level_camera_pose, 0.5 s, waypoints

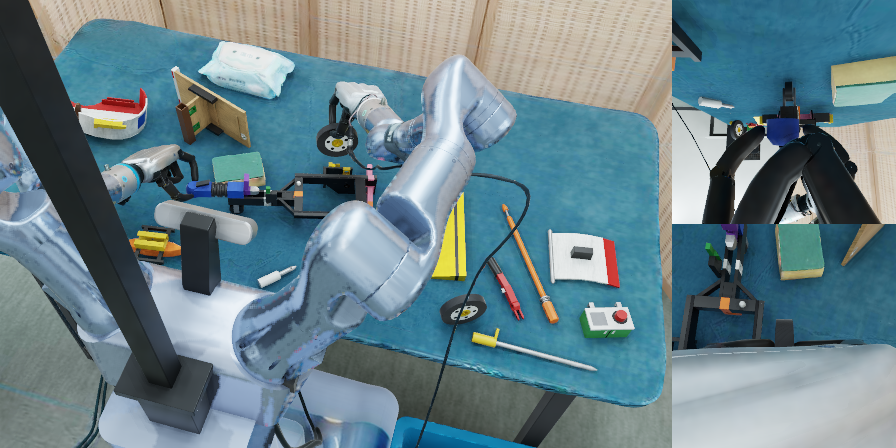R 3 914 897, -60 80 -4, -10 -2 100, 13, tips -5 100 108, -24 111 137, -25 80 84, -39 82 69, -57 80 62. L -261 982 810, 83 55 -7, 9 -1 100, 34, tips 27 92 117, 56 119 141, 46 80 85, 53 84 62, 67 80 48. Camera 1058, 1 80 59, 100 -1 0
R501728474440580496490498600013t500500500i500500500m500500500r500500500l500500500 L435746452583555493509499600034t500500500i500500500m500500500r500500500l500500500

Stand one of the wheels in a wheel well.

R505732472434575498496499600000 L431743453583555493509499600041t500500499
